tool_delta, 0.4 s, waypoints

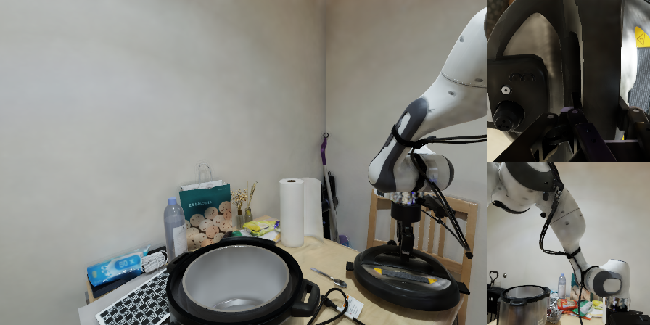R 470 418 675, -1 100 -3, -44 -3 -90, 35. Camera 535, -1 16 99, 100 5 0

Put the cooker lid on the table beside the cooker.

R495483529503499501465
